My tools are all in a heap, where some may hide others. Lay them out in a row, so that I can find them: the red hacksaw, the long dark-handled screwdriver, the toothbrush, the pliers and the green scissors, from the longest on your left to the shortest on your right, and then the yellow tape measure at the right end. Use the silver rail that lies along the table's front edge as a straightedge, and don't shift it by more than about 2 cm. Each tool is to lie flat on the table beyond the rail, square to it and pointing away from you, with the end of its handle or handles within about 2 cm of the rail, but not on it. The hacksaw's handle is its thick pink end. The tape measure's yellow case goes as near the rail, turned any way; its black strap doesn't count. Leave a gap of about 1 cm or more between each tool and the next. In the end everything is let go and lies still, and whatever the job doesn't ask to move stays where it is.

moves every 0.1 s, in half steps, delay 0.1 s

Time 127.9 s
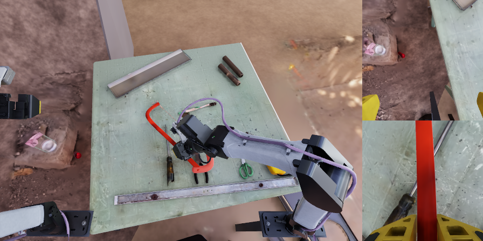C561 R494681315455587522577525559016 L382624329499588547600501500094

R394482541518554514490
R398486539518554512490
R402488536517554510490
R403490532517554508490
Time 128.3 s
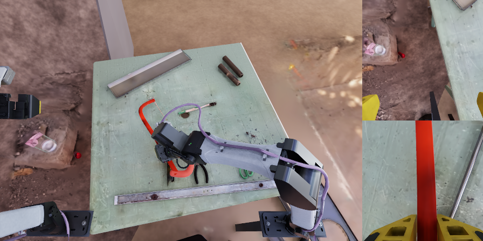C561 R478679314459586531586525545016 L382624329499588547600501500094

R405492530517554508490
R413494531517554508490
R417504529517554506490
R427514529517552504490
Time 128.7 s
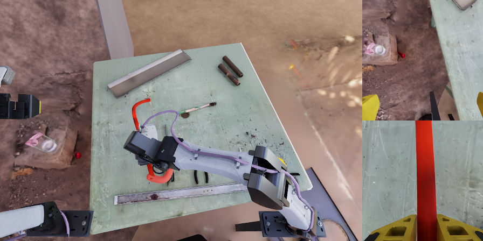C561 R462678312465585539592525529016 L382624329499588547600501500094

R443518531517544504490
R474536532516534502490
R496544535516526500490
R499542538518522502490
